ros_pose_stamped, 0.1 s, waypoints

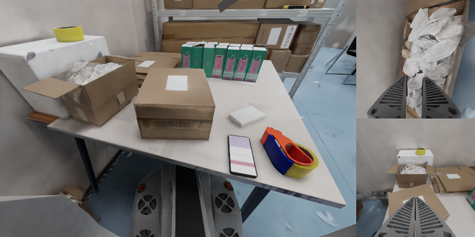R 255 -101 1153, 28 79 -55, 94 -35 -2, 0. L -25 739 307, 28 53 -80, -21 -78 -59, 38. Base. Camera -233 27 1162, 78 0 -63, -1 -100 -2
right_pose: {position: {x: 0.2547, y: -0.1010, z: 1.1527}, orientation: {x: -0.726, y: -0.500, z: -0.383, w: 0.278}}
right_gripper: {position: 0.0000}
left_pose: {position: {x: -0.0253, y: 0.7388, z: 0.3073}, orientation: {x: -0.938, y: 0.146, z: -0.103, w: 0.299}}
left_gripper: {position: 0.0385}
base: {forward: 0.0000, left: 0.0000, turn_left: 0.000}

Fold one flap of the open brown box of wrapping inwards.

right_pose: {position: {x: 0.2549, y: -0.1001, z: 1.1518}, orientation: {x: -0.728, y: -0.499, z: -0.379, w: 0.278}}
left_pose: {position: {x: -0.0252, y: 0.7388, z: 0.3073}, orientation: {x: -0.938, y: 0.144, z: -0.104, w: 0.298}}
left_gripper: {position: 0.0396}
base: {forward: -0.0003, left: 0.0002, turn_left: 0.000}
